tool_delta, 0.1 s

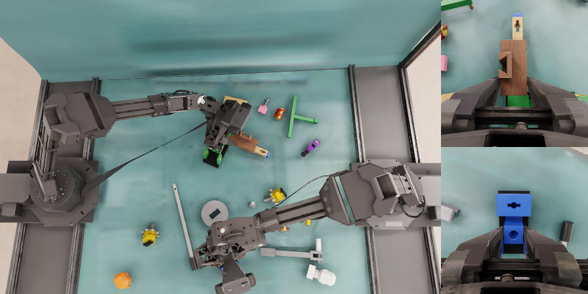R 3 995 -22, 8 97 -24, -95 0 -32, 28. L 38 1002 323, 54 80 -26, -43 -1 -90, 38. Camera 1039, -1 96 28, 100 1 0

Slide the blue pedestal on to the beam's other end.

R503501489500500500479 L498501498501500498478
